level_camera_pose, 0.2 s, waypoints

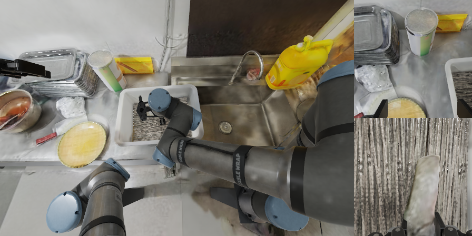R -90 681 344, -10 94 31, -16 -33 93, 36. L -431 329 298, 0 87 49, 100 1 -1, 88. Camera 757, -1 91 42, 100 1 0
R477670336490594531484467593036 L392582324500587549600501499088

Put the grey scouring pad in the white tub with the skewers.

R477674336490595531484468593000
